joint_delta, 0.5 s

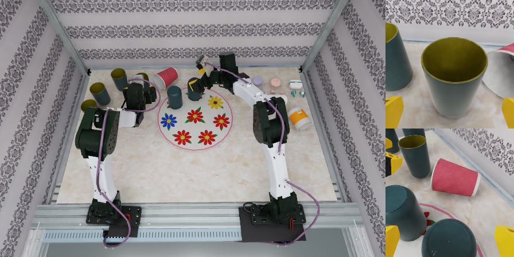R joints 17 137 113 -9 -39 -22, 565 -7 142, 41 80 -43, 89 -46 -2, 86. L joints -8 117 61 33 -14 -6, 542 248 96, 92 9 -38, 9 -100 -1, 87. Camera -162 -1 955, 50 1 -87, 0 -100 -1

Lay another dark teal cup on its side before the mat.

R500506506497503498501 L509563578486512504499
